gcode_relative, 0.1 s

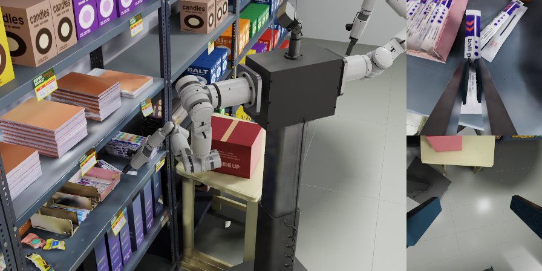R 260 -497 544, 28 2 -96, 61 -78 16, 94. L 466 537 43, 35 55 -76, 84 -54 0, 8. Base. Head 54 46. Camera -1433 1027 1348, 78 -36 -50, -42 -91 0

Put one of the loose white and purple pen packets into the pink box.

T2 G91 G1 X2.1 Y-0.5 Z4.6 A-0.1 B0.0 C-1.7 S0.0
